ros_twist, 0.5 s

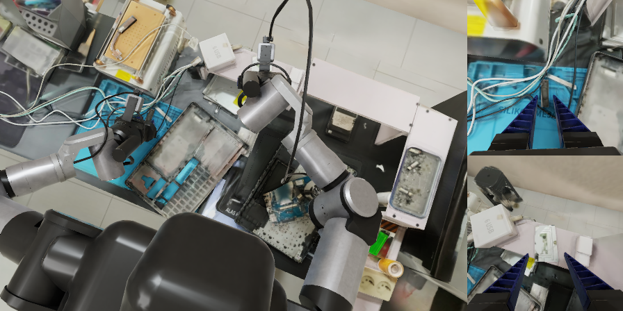R 540 24 157, 55 18 -82, 31 -95 -1, 75. L 326 324 27, 56 4 -83, 7 -100 0, 34. Camera 180 -25 1123, 12 5 -99, 35 -94 0

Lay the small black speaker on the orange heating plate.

right_twist: {linear: {x: -0.001, y: 0.001, z: 0.000}, angular: {x: 0.00, y: 0.00, z: 0.00}}
right_gripper: {position: 0.076}
left_twist: {linear: {x: 0.001, y: 0.000, z: -0.015}, angular: {x: -0.01, y: 0.01, z: -0.02}}
left_gripper: {position: 0.034}
